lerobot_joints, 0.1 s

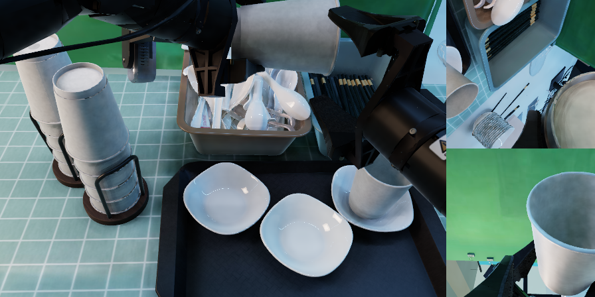R joints 45 71 -38 34 -35 58, 326 -77 309, 90 44 0, 1 -2 -100, 99. L joints -33 92 -87 -20 35 -96, 388 5 303, 58 -59 -56, 69 0 72, 66. Camera 13 39 526, 67 -1 -74, 0 -100 2
{"right_j1.pos": 45.1, "right_j2.pos": 71.2, "right_j3.pos": -38.0, "right_j4.pos": 34.4, "right_j5.pos": -35.2, "right_j6.pos": 58.4, "right_grip.pos": 99, "left_j1.pos": -32.7, "left_j2.pos": 91.6, "left_j3.pos": -87.1, "left_j4.pos": -20.0, "left_j5.pos": 34.5, "left_j6.pos": -95.8, "left_grip.pos": 67}

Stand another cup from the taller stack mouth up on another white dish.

{"right_j1.pos": 41.1, "right_j2.pos": 81.1, "right_j3.pos": -48.2, "right_j4.pos": 29.2, "right_j5.pos": -32.1, "right_j6.pos": 61.5, "right_grip.pos": 100, "left_j1.pos": -32.7, "left_j2.pos": 91.6, "left_j3.pos": -87.2, "left_j4.pos": -20.0, "left_j5.pos": 34.5, "left_j6.pos": -95.8, "left_grip.pos": 64}
